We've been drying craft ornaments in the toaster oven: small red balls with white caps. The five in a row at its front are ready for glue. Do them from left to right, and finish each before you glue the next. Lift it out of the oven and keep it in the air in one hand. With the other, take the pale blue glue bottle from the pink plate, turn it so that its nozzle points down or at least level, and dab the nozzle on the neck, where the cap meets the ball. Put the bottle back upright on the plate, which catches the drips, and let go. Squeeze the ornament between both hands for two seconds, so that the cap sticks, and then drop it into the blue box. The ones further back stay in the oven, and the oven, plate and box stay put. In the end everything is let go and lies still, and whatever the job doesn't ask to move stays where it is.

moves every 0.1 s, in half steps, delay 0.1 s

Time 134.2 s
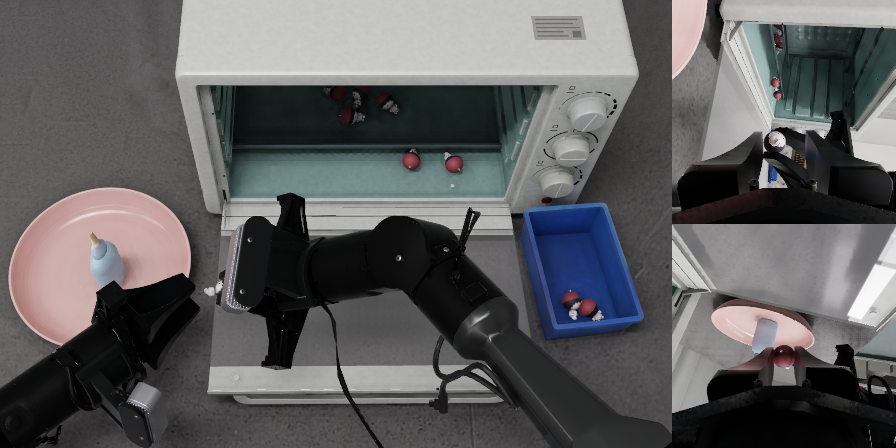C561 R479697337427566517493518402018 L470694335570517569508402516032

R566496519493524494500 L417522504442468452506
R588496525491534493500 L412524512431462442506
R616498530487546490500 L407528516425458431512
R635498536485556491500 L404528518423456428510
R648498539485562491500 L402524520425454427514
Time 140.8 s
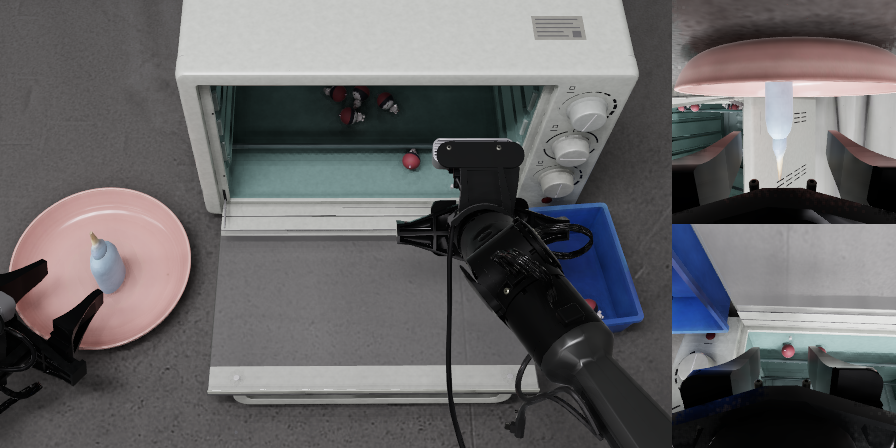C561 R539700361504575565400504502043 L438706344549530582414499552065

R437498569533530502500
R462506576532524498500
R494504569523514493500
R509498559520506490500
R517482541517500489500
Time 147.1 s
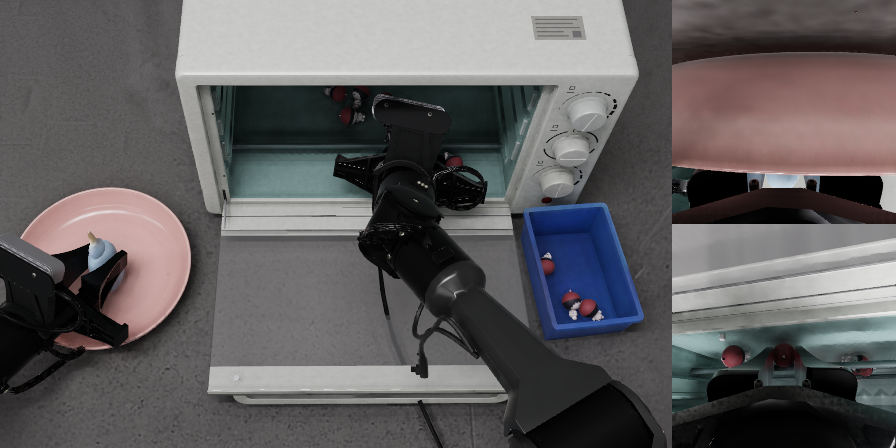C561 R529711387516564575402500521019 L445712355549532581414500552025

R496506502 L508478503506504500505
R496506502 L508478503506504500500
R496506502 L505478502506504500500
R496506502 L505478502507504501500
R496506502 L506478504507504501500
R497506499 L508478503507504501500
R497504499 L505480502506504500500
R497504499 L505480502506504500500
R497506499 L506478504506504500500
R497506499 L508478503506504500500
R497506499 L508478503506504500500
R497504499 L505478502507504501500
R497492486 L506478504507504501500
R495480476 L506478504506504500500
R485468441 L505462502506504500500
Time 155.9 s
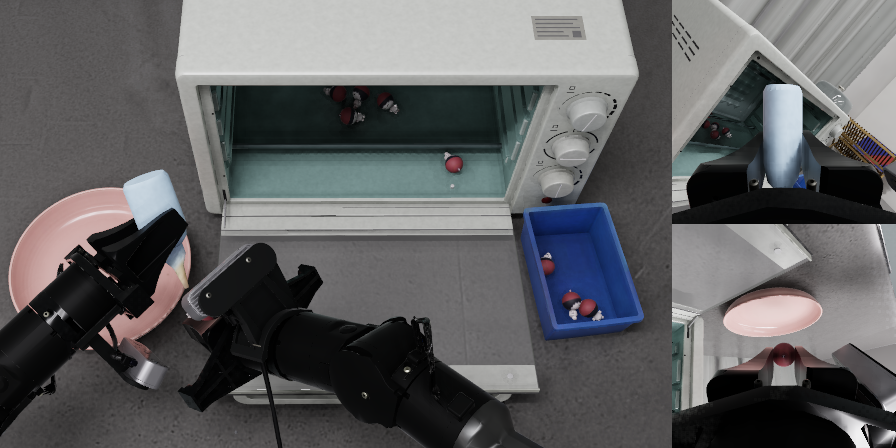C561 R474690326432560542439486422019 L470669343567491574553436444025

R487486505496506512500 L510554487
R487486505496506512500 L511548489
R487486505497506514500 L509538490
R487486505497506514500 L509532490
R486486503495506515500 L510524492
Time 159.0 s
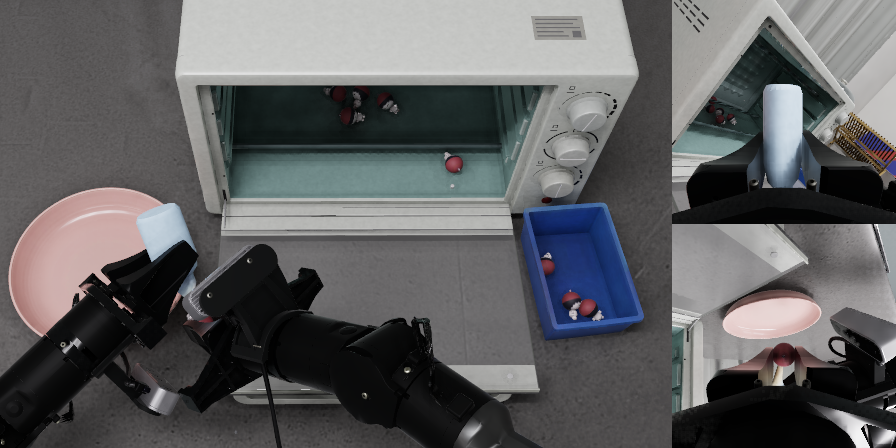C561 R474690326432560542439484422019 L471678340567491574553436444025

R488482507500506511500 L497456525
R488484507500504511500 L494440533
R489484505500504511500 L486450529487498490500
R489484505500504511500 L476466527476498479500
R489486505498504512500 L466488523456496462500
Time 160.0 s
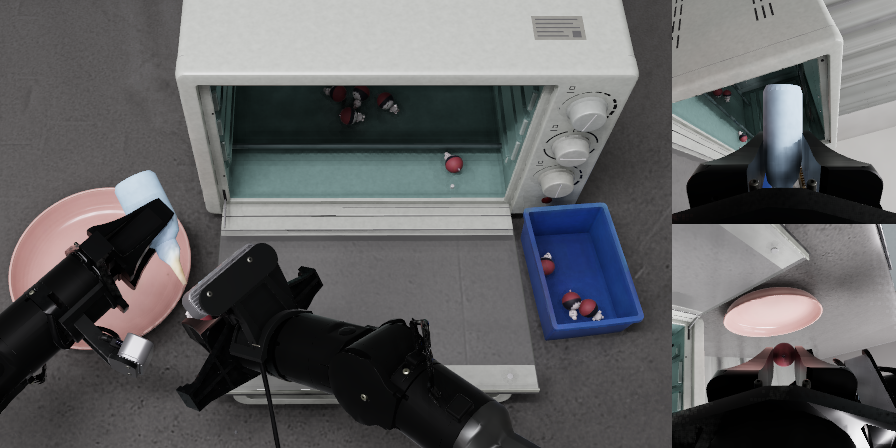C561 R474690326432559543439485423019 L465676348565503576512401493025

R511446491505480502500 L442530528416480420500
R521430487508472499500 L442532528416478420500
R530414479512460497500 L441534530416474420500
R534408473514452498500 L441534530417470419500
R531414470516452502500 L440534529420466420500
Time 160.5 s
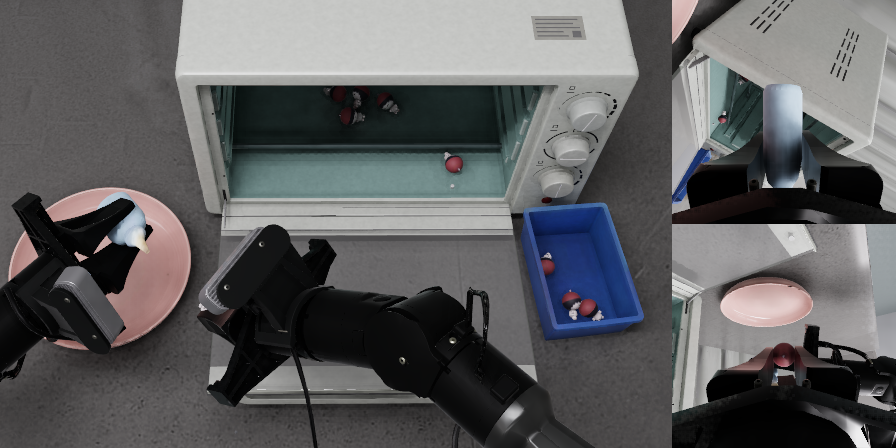C561 R479680325428561534453494412019 L458683351560513579462418543025

R524422469513452505500 L439534529422464420500
R512440471507462508500 L438538528427462422500
R505454474504470509500 L440542527430462425500
R494470479498482512500 L451556522447468444500
R487480484494490511500 L460566518463476461500
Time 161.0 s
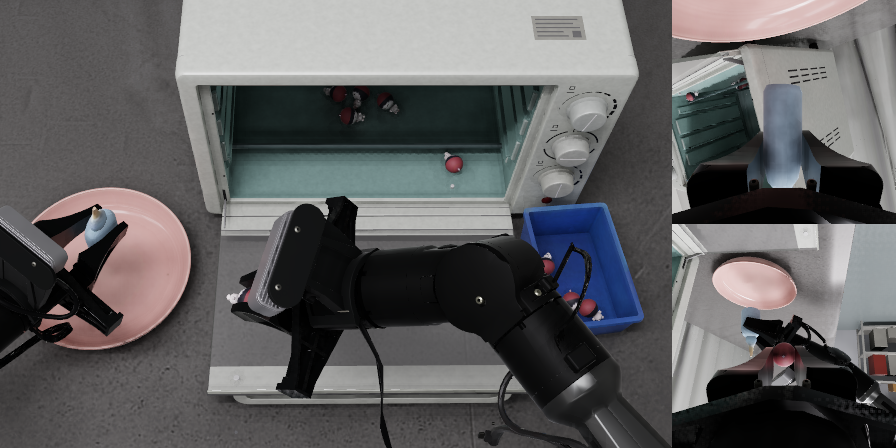C561 R487668322423560522478507403019 L449692354554526580421482558025

R482484488490494513500 L470570512482484483500
R482486488490496513500 L477568507493488492500
R483488490490496513500 L483550505500492500500
R481488490488496513500 L485536506505494502500
R481488490488496513500 L487520505506496504500
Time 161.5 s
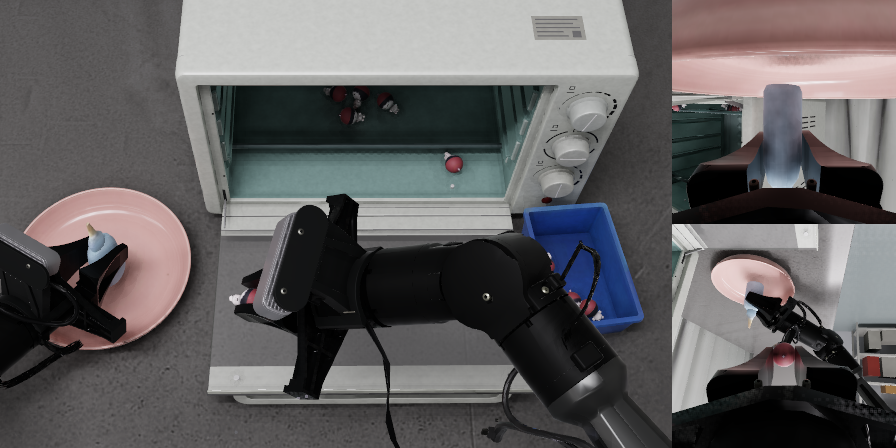C561 R487667321423560521480509402019 L447708355551531580415502553025

R480488489488496513500 L489512505506498504500
R480488489488496513500 L491500504506498504500
R480488489488496513500 L491494504506498504500
R481488490488498513500 L489490505506496504540
R481488490490498513500 L491488504505498502540
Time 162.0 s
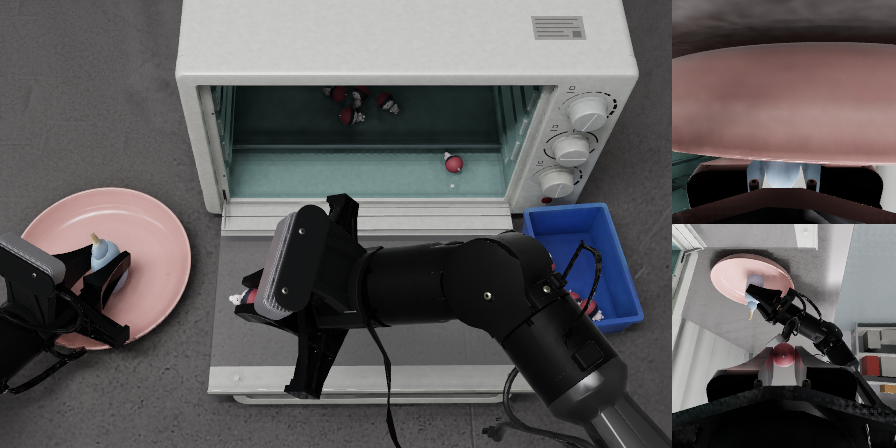C561 R487667321423560520481508402019 L447711355551531580415501553031

R481488490490498513500 L490490502503498503528
R481488490488498513500 L492490501503498503508
R481488490488498513500 L490492502
R481488490488498513500 L490492502
R481488490488498513500 L490492502
R481488490490498513500 L484482492
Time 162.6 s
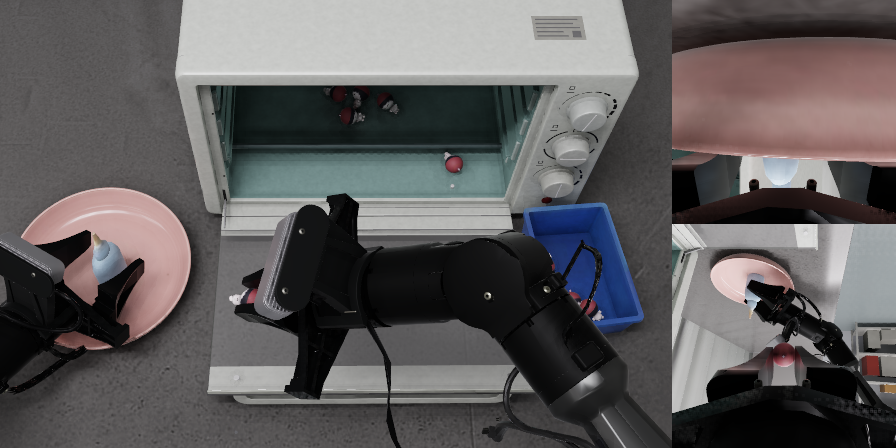C561 R487667321422560520481508402019 L447711355551530581415501553065

R484490492489498511500 L477474481
R487494495492498507500 L467458462
R488496496492498507500 L462446449502498504500
R489496494492498507500 L475442443508502510500
R490498496491498506500 L492444443516506517500
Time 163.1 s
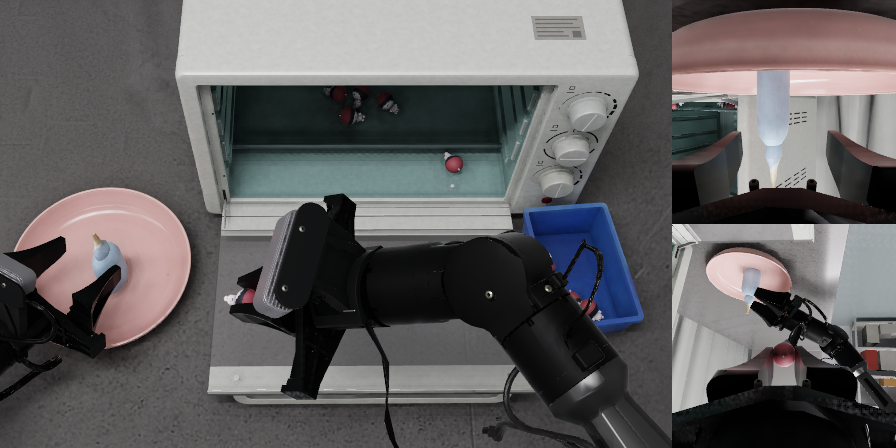C561 R486666321421558519481506402019 L441703348549529582414500551065

R490498496493498505500 L519446440533512532500
R490498496493498505500 L537442437545516542500
R490500496493498505500 L550440438558518552500
R490500496493498505500 L558436440563518554500
R490500496493498505500 L559434444568516555495
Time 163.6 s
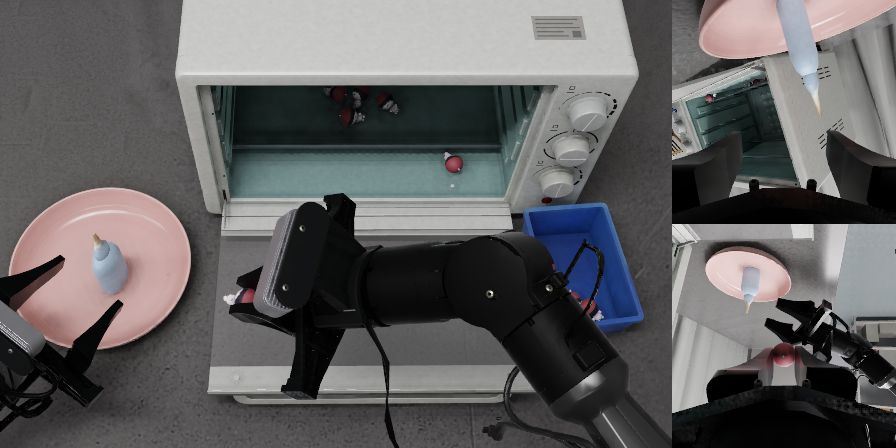C561 R486665320421558519481506402019 L448693336554519582425466557065

R490500496493498505500 L559434444569516554495
R490500496493498505500 L560436445572514550490
R490500496493498505500 L562436445573514548490
R492500497495498504500 L560438445571512542490
R495500498 L557440449568510539490
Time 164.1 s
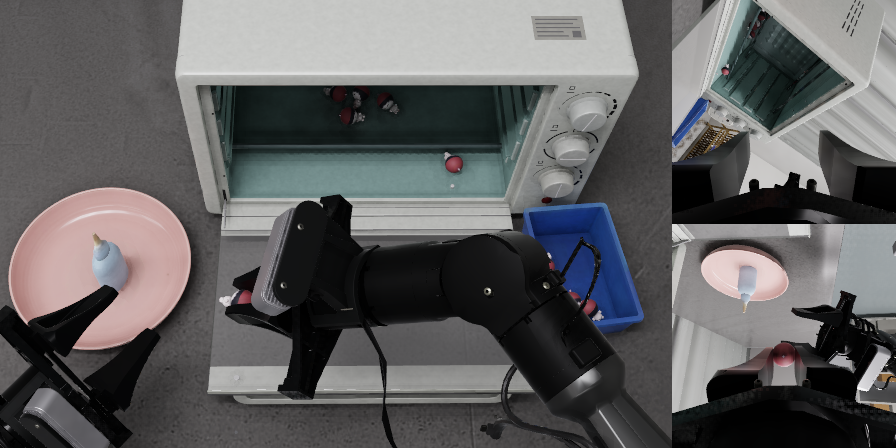C561 R485666320420557518481504402019 L462679323564499577456418535051

L551448460559506532490
L544456469552504526490
L538468493535500516492
L536478514518498508495
L532486530507496501500
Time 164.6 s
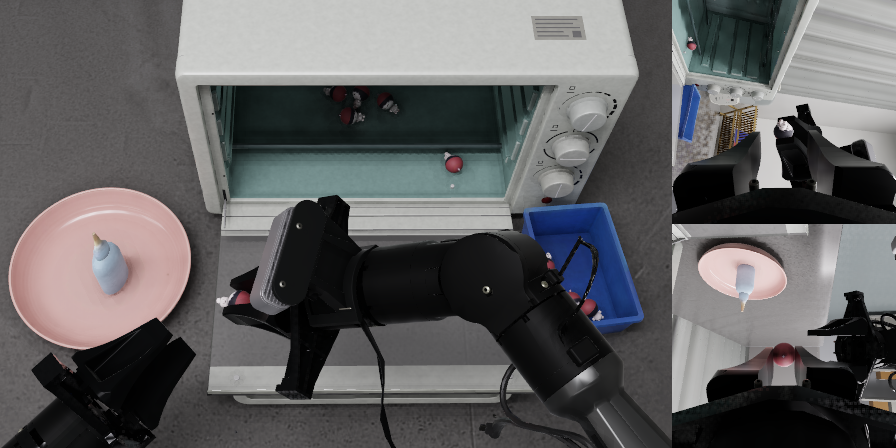C561 R485666320419556517482503402019 L475667314572482567476403500034

L529494544
L516504539496494502500
L506506530494494502500
L500508522494496502500
L500508517494496502500
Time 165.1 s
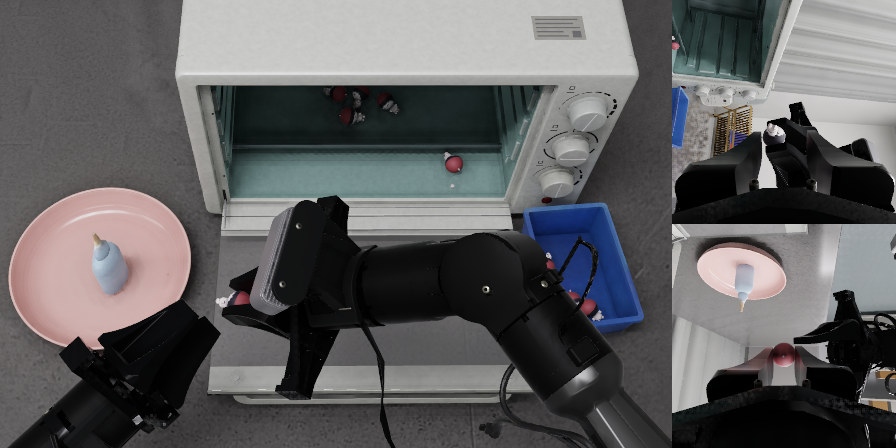C561 R485666320419556517482503402019 L478666317572481567476403498034

L500508515494496500500
L500510515494498502500
L500508515
L500508515
L500508515
L500508515
L501508513
L501508513
L501508513
L499508513
L500508515
L501508513
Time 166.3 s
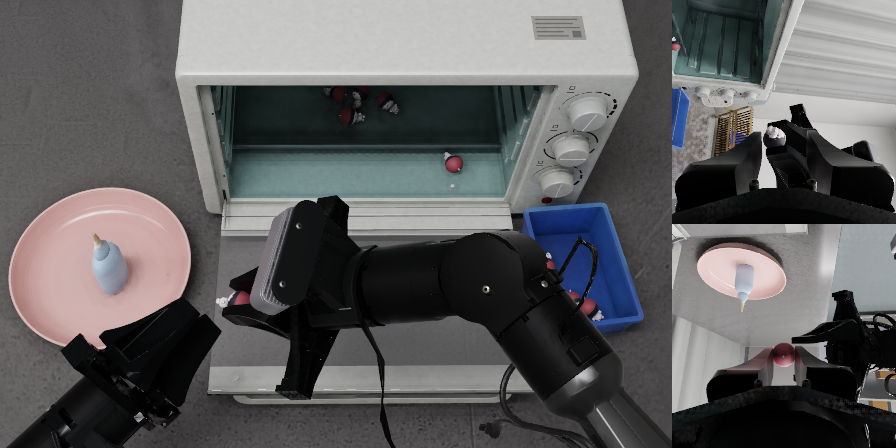C561 R485666320419556517482503402019 L479666318572481567476403499034

L500508511
L499508509
L499506509
L499506509
L499508509
L499506509
L499506509
L499506509
L499506509
L499506509
L501506508
L500504504
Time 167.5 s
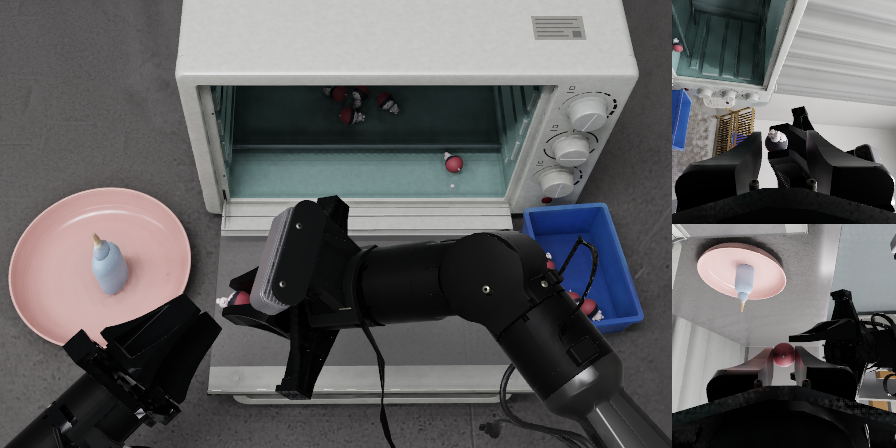C561 R485666320419556517482503402019 L479666319571482568476403500034

hold
hold
hold
L507500508
L512498514
L516496517
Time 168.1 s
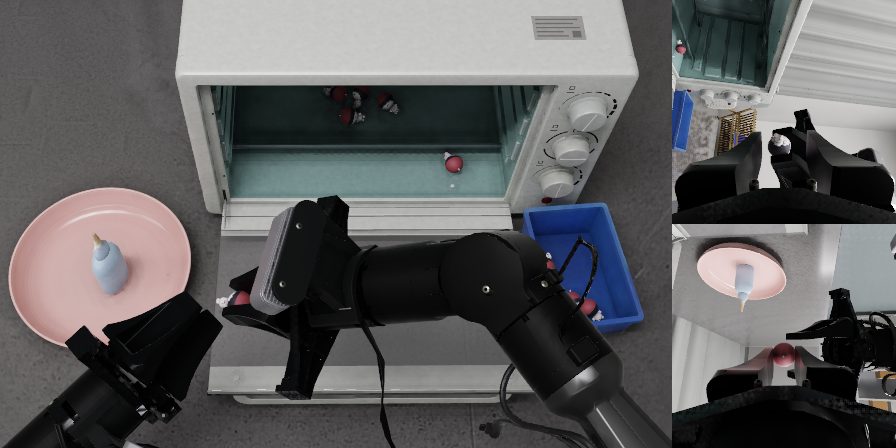C561 R485666320419556517482503402019 L479667320572484568477403501034

L518494517
L514492514
L511492511504498498500
L507494506504498498495
L503494501504500498495
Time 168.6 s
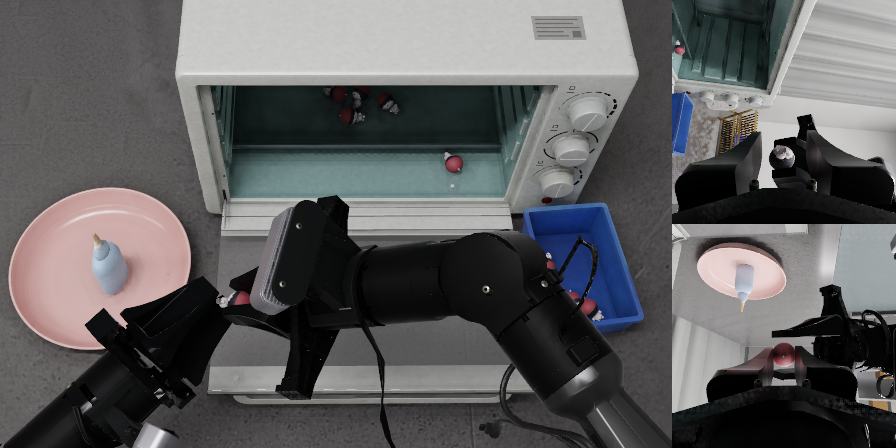C561 R485666320419556517482503402019 L482667323571484568478403501032

L501492497504500498490
L501490497503500497490
L501490497504500498490
L501490497504500498490
L501490497504500498491
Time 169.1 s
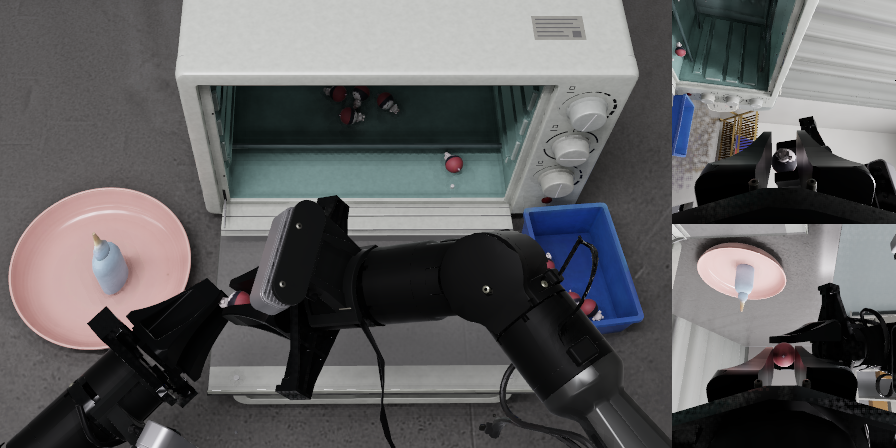C561 R485666320419556517482503402019 L482667323571484569478403501015

L501492497504500498493
L501490497504500498494
L501490497503500497494
L501492497503500497495
L501492497503500497505
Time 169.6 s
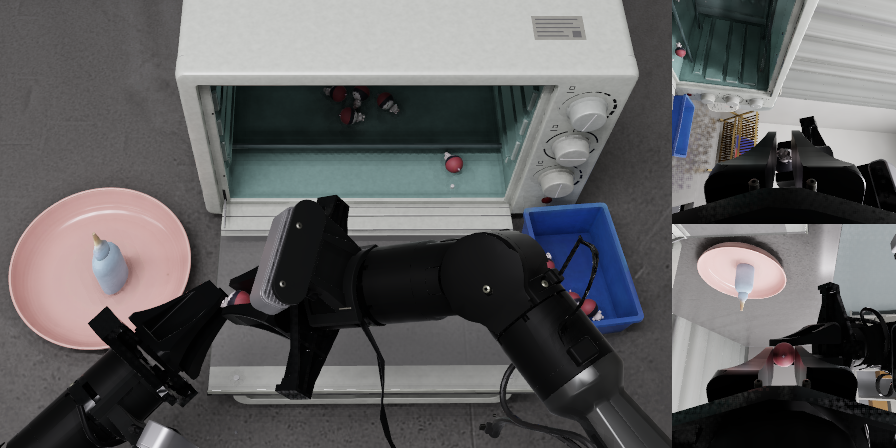C561 R485665320419556517482503402019 L482667323571484569478402500011

R494502502 L507490495
R490502502 L513488495
R490502502 L511488495
R489502500 L510488494
R491502499 L511488491504506498500
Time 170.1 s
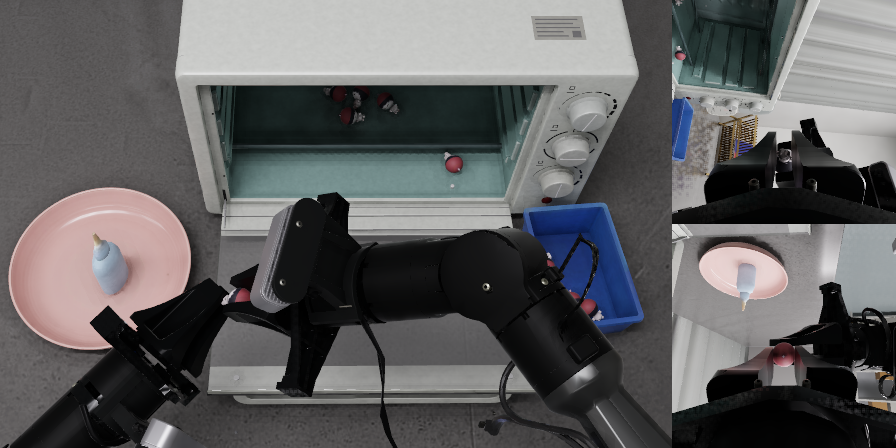C561 R485665320419556517482504402019 L482667324570484570477403501011

R491502499 L511488491504506498500
R491502499 L511488491504506498500
R490502497 L511488489504506498500
R490502497 L511488489504506498500
R491502499 L511488489504506498500
R491502499 L511488489504506498500
R493502499 L511488489506506498500
R493502499 L511488489506506498500
R490502497 L509488490506506498500
R490502497 L509488490506506498500
R490502497 L509488490506504498500
R492502497 L509488490506504498500
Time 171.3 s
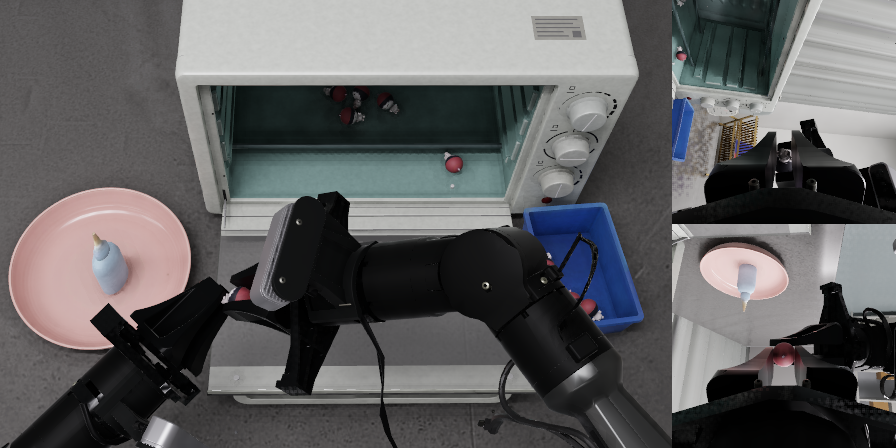C561 R485665321419557517481503402019 L482667324569485570477403501011

R491502499 L509488490506506498500
R493502499 L509488490506506498500
R493502499 L509488490506504498500
R493502499 L509488490506504498500
R493500499 L509488490506504498500
R493502499 L509488490506504498500
R493502499 L509488490506504500500
R493502499 L509488490506504500500
R493500499 L509488490506504498500
R493502499 L509488490506504498500
R499500498 L505492491
R505498496 L502494495504504498500
R503500497 L497498497502502499500
R503500497 L493500499
R503500497 L495500498502500499523
R503500497 L495500498501500497523
R503500497 L496500500499500498513
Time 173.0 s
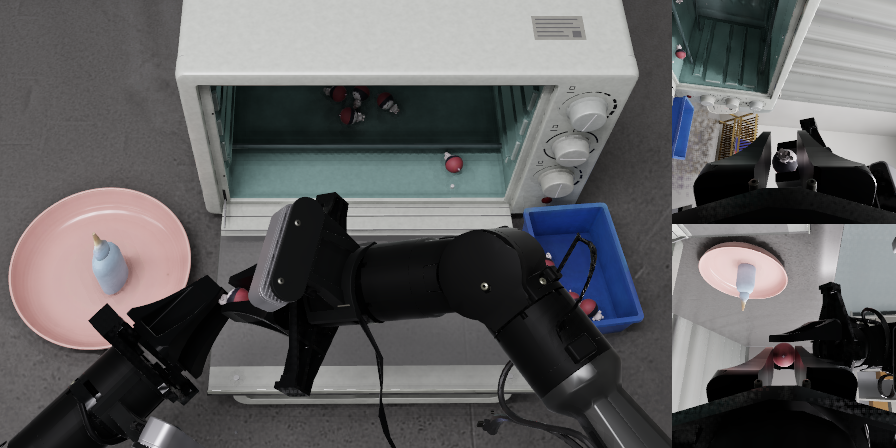C561 R484665320419556517482503402019 L482667324570484569477403501026

R504500498 L496502500
R506500498 L496502500
R506500498 L494502500
R506500498 L482506492
R506500498 L471510482
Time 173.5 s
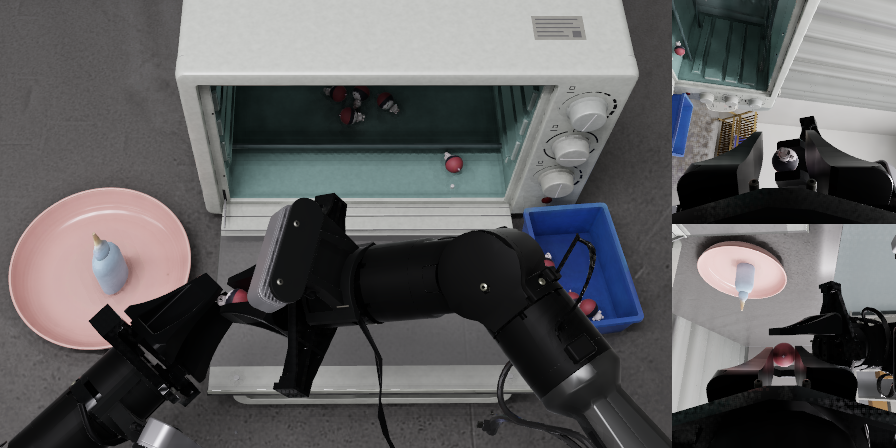C561 R484665320419556517482503402019 L482667323571484569477403502032

R506500498 L457514468
R504500498 L449516460497498499500
R517502506499506498500 L443524478484496492500
R531506511498512496500 L442534496472494483500
R557512524496524495500 L431546517453490474500
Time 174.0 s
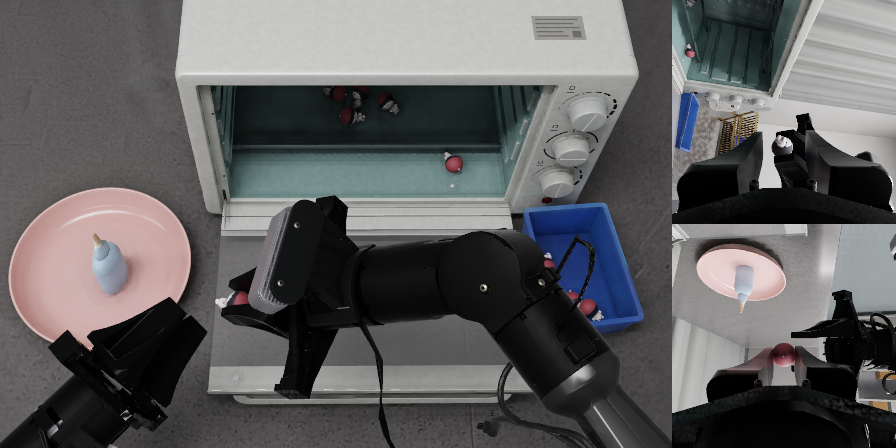C561 R485666320419557517481502402019 L474669319570486570475403505032

R577518536494532491500 L424554531441488466500
R603526546494544490500 L416562538431486459510
R620532555493550488500 L414568544427484454510
R633538560493556488500 L414570548423480449513
R639540564493558488500 L412568549424480447509
